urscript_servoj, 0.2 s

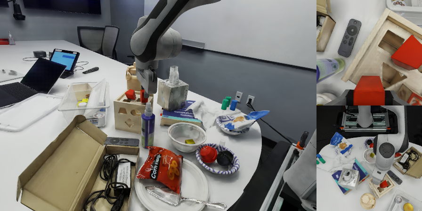R joints 33 27 -22 -116 17 142 -19, 591 125 180, 2 2 -100, 90 -44 1, 27. Camera 81 568 459, 62 -64 -44, -70 -71 6
servoj([0.5756, 0.4706, -0.3760, -2.0320, 0.2990, 2.4827, -0.3271])
rq_move(165)

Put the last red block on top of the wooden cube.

servoj([0.5584, 0.5178, -0.3555, -1.9791, 0.3402, 2.4740, -0.3215])
rq_move(189)
